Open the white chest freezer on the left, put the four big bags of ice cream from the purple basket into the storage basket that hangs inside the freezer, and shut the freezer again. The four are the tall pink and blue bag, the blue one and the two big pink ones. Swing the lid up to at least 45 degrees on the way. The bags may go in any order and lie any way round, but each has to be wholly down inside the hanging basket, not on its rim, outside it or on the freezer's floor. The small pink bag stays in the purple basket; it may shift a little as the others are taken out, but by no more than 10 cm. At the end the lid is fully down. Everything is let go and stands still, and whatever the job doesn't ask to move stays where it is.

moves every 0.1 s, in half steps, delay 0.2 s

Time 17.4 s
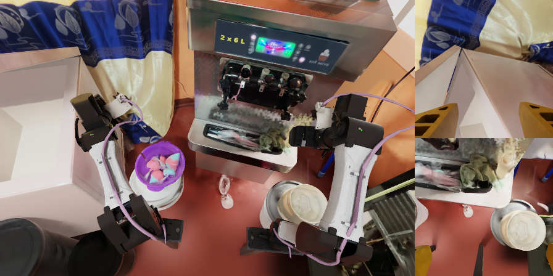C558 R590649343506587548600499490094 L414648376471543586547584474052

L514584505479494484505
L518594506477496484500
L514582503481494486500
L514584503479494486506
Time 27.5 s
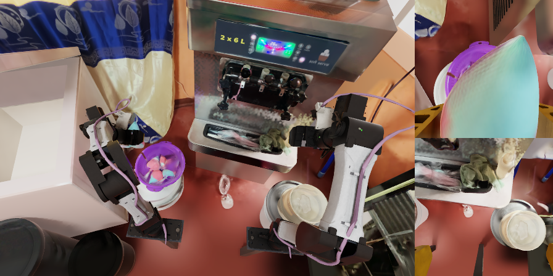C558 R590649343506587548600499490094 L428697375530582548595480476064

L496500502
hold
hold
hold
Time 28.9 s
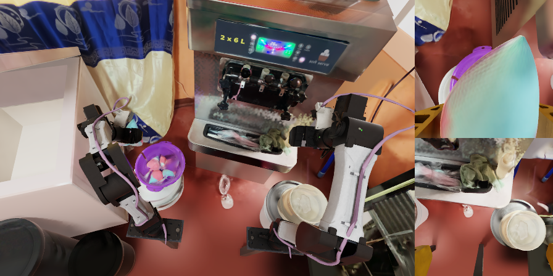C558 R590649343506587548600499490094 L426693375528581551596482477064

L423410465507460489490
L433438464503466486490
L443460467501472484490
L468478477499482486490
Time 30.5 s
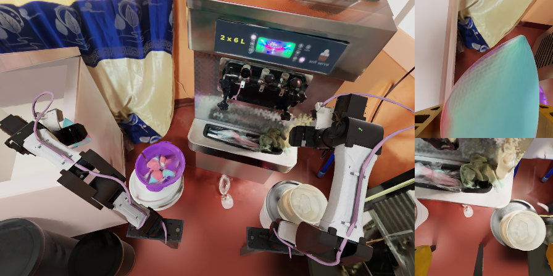C558 R590649343506587548600499490094 L380672361499573569593475528064

L439508486505482490490
L437508490505482490490
L419504489507478491490
L437508490505482490490
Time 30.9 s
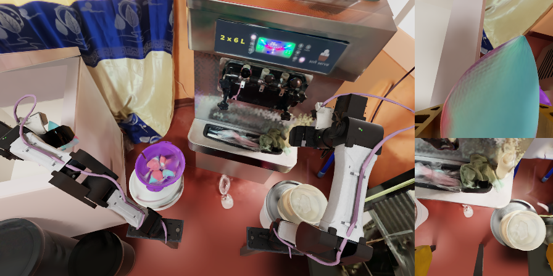C558 R590649343506587548600499490094 L370672357494572570589473536064

L435512486505482488490
L433512490507482489490
L419508489507478491490
L439514488505482488490
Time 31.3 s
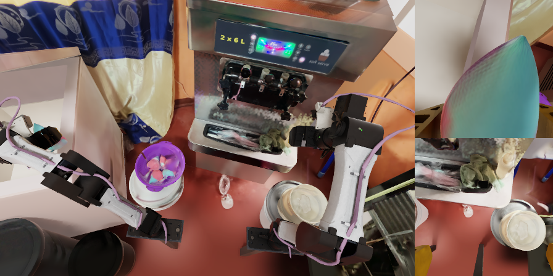C558 R590649343506587548600499490094 L358671354487570571584470545064

L438524494505482488490
L434532502505482488490
L417538505505478490490
L436536502505482492490
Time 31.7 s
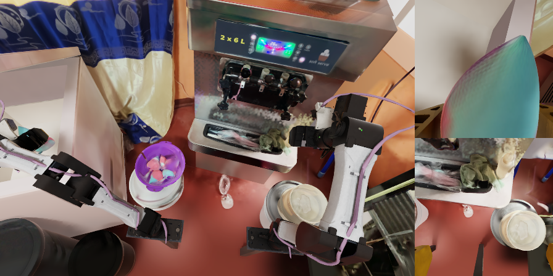C558 R590649343506587548600499490094 L347671352482568571579467552064

L441548511503484492490
L442556523503486494490
L431566534502486496490
L446560525500488496490
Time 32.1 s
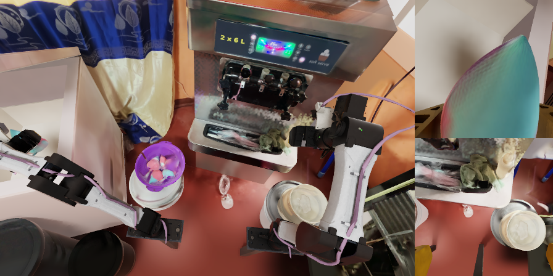C558 R590649343506587548600499490094 L338675352479567571574463557064

L457566532498490498490
L466566543500492500490
L463572557500494502490
L472566548
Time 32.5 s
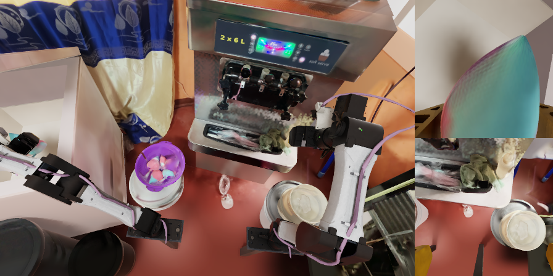C558 R590649343506587548600499490094 L331684354477567571570461560064

L472578546
L470576545
L465580553500496504490
L472564544
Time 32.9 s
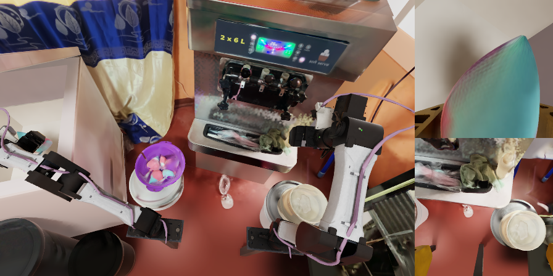C558 R590649343506587548600499490094 L329693362477567571569460560064

L474570546
L471570550
L467574553500496504490
L476564542
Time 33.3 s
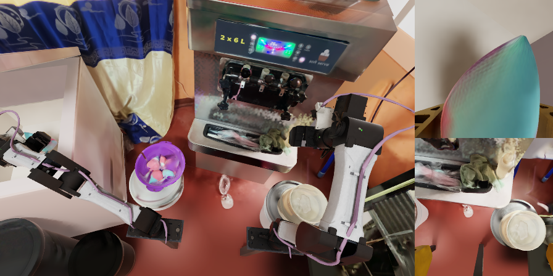C558 R590649343506587548600499490094 L326702367478567571569460560064

L483564537
L483554533498494502490
L477548532498494504490
L481548530
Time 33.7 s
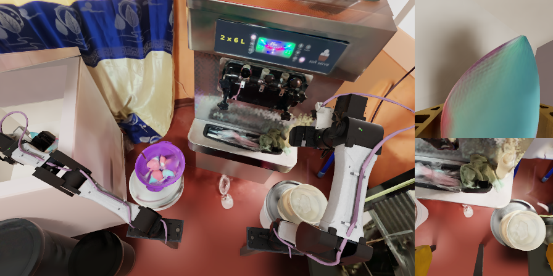C558 R590649343506587548600499490094 L323711374477567571570460560064

L485548529
L490546523
L492540517
L493536515
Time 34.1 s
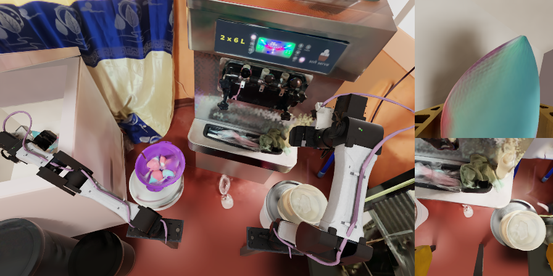C558 R590649343506587548600499490094 L321714377476566571570461560064

L495538516
L495540516
L498546518
L499544514
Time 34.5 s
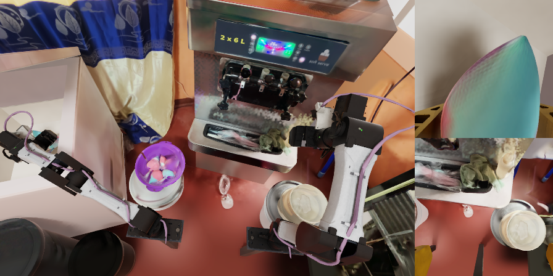C558 R590649343506587548600499490094 L320716379475565571570462560064

L501540510496498496490
L503534506496498496490
L503530506496496496525
L503530506496498496525
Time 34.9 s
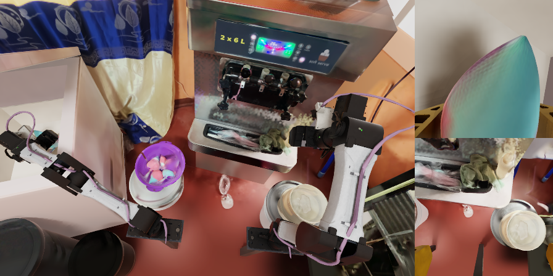C558 R590649343506587548600499490094 L319718380475565571570462560064

L504530504496498496522
L504530504496498498500
L506532503494498495500
L504526498494498495500
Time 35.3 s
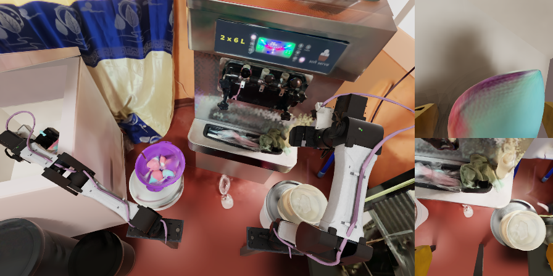C558 R590649343506587548600499490094 L319717381474565572570462560087

L502522496
L500510496
L498494498
L496484500
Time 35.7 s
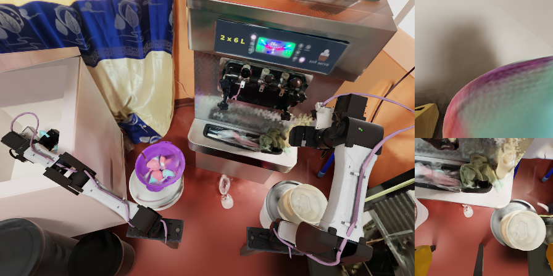C558 R590649343506587548600499490094 L320723381475567570569461562088

L496486500
L498492498
hold
hold
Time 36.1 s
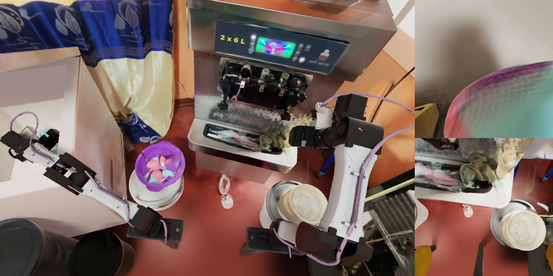C558 R590649343506587548600499490094 L320721381475567570569462562088

hold
hold
hold
L510482481
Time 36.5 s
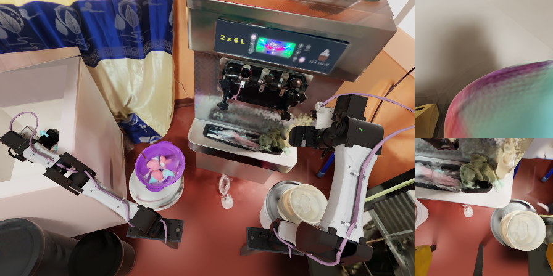C558 R590649343506587548600499490094 L320721381475567570569462562088

L516462459
L525424442
L519378427505500507500
L513342423509502513500
L506360450509504517500
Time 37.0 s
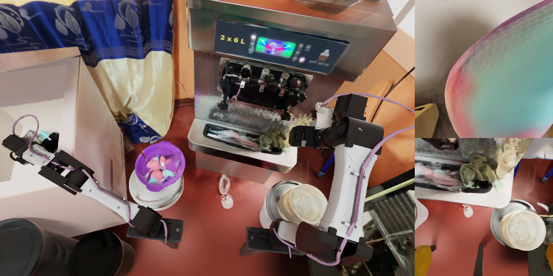C558 R590649343506587548600499490094 L325723375479571567566460564088

L514356453509506515500
L533366449505506509500
L552368434502506500500
L578360437498504500500
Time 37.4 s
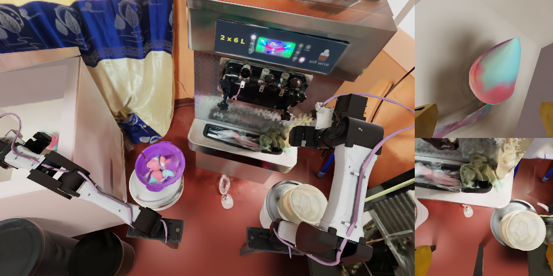C558 R590649343506587548600499490094 L324704365473568568567462564088

L594356438496502500500
L608388460494500497500
L608420480492498497500
L605456491488496495500
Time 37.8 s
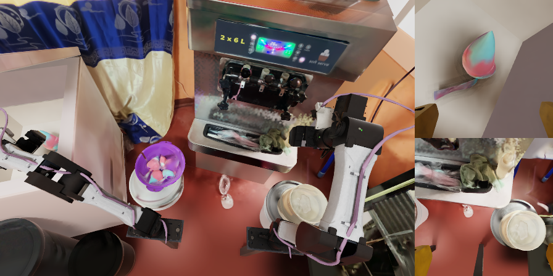C558 R590649343506587548600499490094 L333686356474569567566461565088

L580478499491496493500
L576484503490494495500
L576484503490490495500
L590482504488490495500
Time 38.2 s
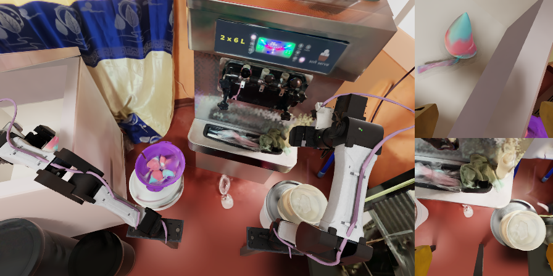C558 R590649343506587548600499490094 L348679356477573564565463566088

L570472506492490501500
L572472506492490501500
L576480505492488499500
L586488504490488497500
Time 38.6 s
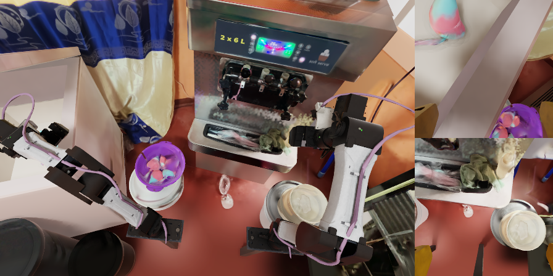C558 R590649343506587548600499490094 L360679358478578559562464570088

L570484502492490499500
L570482504492488499500
L572486502490486499500
L586492500488486495500
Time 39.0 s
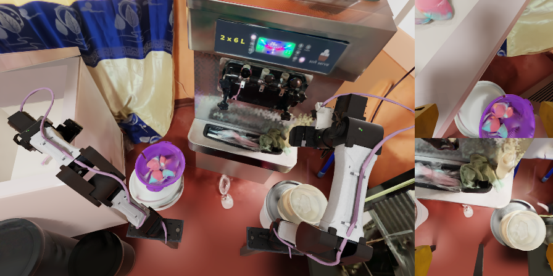C558 R590649343506587548600499490094 L373679361479581555559466573088

L572490498490488497500
L571492496490486497500
L575496495490484497500
L585502496488484495500
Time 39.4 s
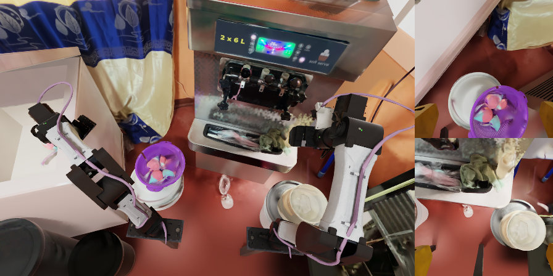C558 R590649343506587548600499490094 L385679364480584550557468576088

L571498494490488495500
L567504494490486495500
L569514492488484495500
L579524491484482495500
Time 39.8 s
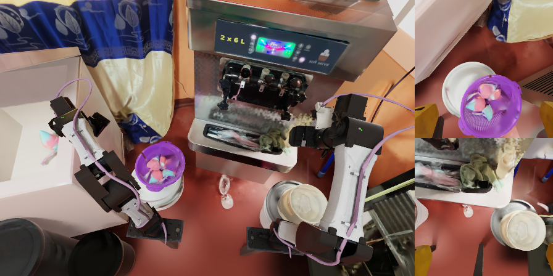C558 R590649343506587548600499490094 L397679366481587545554470579088

L567514492488486497500
L561520489490484497500
L557528487488482497500
L565540488486482497500
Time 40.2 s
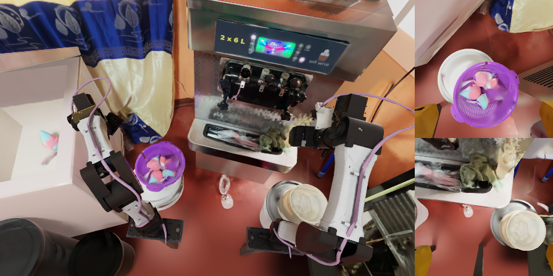C558 R590649343506587548600499490094 L409684369484591539550474583088

L553530491490486497500
L547540490490484497495
L541548492490482497495
L547562494488482497500
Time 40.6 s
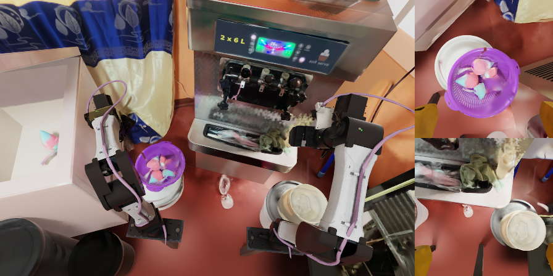C558 R590649343506587548600499490094 L419689369485593533547478586088

L538554497490486499500
L534562497490486499500
L530568497488486499500
L534580497488486497500
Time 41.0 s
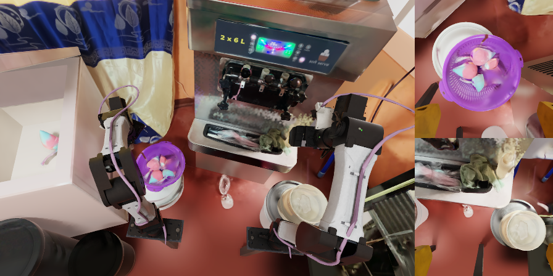C558 R590649343506587548600499490094 L428697369487596526541481589084

L526566496490488499500
L528566497490488499494
L530566499490486499494
L536578499488486497500
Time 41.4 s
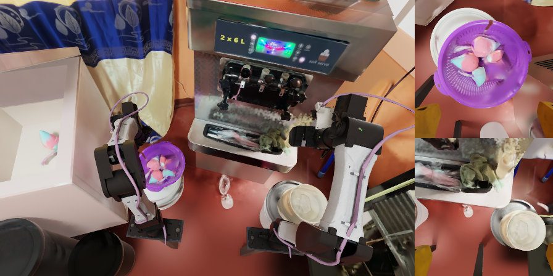C558 R590649343506587548600499490094 L433708370489597520537485592082

L531568493488488499500
L529568491488488499500
L529568493490488499500
L535580493488488497500
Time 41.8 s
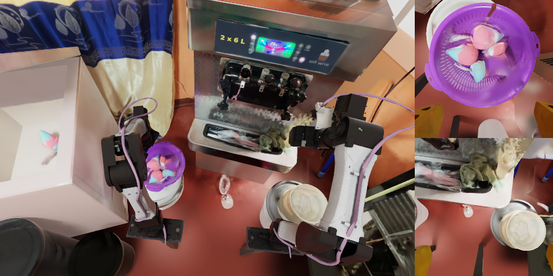C558 R590649343506587548600499490094 L440718371491599515533489594078

L527570488488490497500
L525570488488488497500
L525572488488488497500
L531586489486488495500
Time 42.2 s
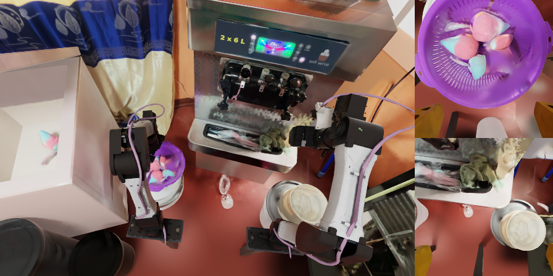C558 R590649343506587548600499490094 L445729372493599509529493595078

L527572486488490495500
L521572488489490493495
L517570489491490493495
L517578489489490493500
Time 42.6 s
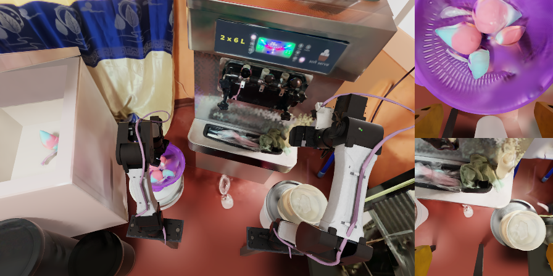C558 R590649343506587548600499490094 L449741371495600503525498597077

L517568489488492495500
L514552497492492495500
L510540501496494496500
L506534497494494497500
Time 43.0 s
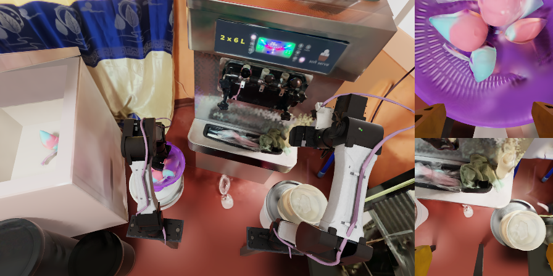C558 R590649343506587548600499490094 L451753370498600497521503598074

L505532490494494497500
L503528488492496497500
L503524486492496497500
L501522486492496499500
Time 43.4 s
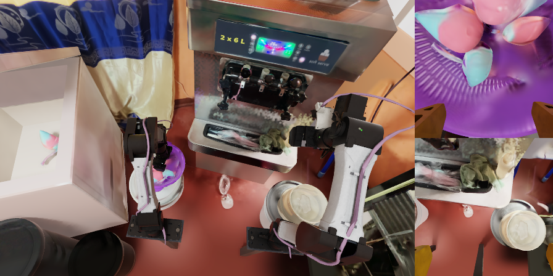C558 R590649343506587548600499490094 L452758371500600497519502598074

L501520486492496499500
L501520484492496499500
L501518484492498499500
L501512484492498499500
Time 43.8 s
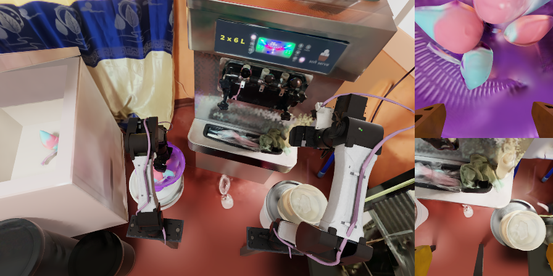C558 R590649343506587548600499490094 L452761372501600497518503598074

L501508484494498499500
L501504484494498499500
L502504482494498499500
L500504480492498499500
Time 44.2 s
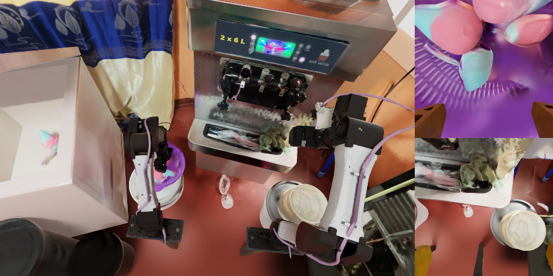C558 R590649343506587548600499490094 L453763372501600496518503598074

L500504480492498501500
L500504480492498501500
L500504482492500501500
L499502484494500501500
L499502488
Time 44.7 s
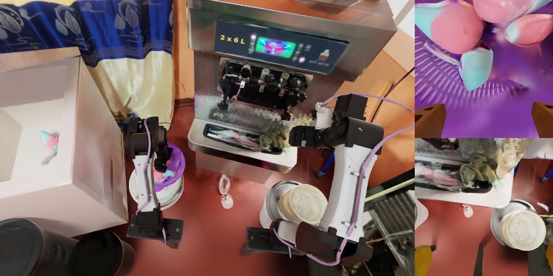C558 R590649343506587548600499490094 L453763371502600496517504598074

L499500492
L499500494
L498500496
hold
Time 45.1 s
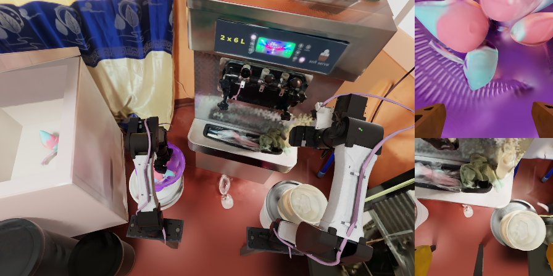C558 R590649343506587548600499490094 L453763370502600494517506598074

hold
hold
L500512502495496508500
L504524502491492515500
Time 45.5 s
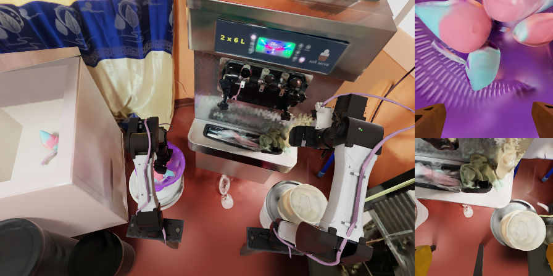C558 R590649343506587548600499490094 L453763370501600493517507598074

L504544504486488521500
L503552508484486525500
L494558503488486521500
L488560499493490515500
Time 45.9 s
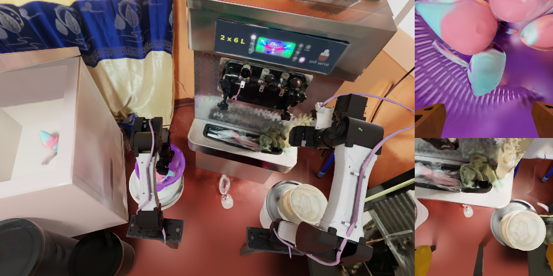C558 R590649343506587548600499490094 L454768369495599487514513598074

L485560493497492508500
L486562499502496504500
L487552511508498503500
L486544519510498503500
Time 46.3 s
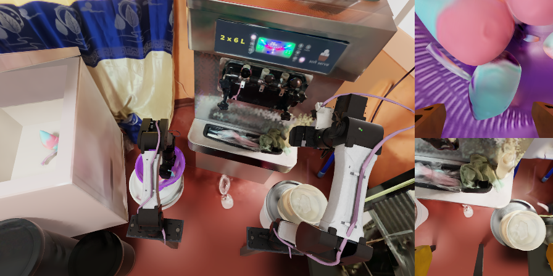C558 R590649343506587548600499490094 L454778366489597480510521597074

L488534523510498501500
L488532523508498501500
L490522521508498501500
L490512519506500501500
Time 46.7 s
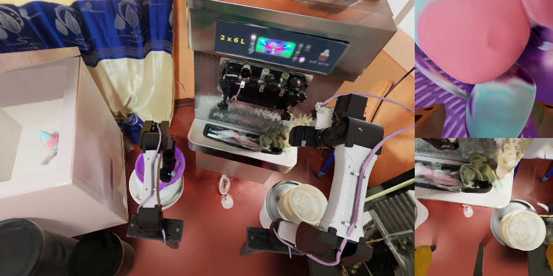C558 R590649343506587548600499490094 L453785365488597480509521597074

L492504517
L493502515
L493502515
L493502515
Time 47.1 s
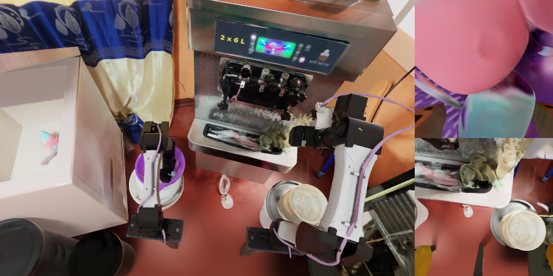C558 R590649343506587548600499490094 L452787365488597481509520598074

L495502514504500500460
L497502508502500500460
L500502502500500500460
L500502500500500500460
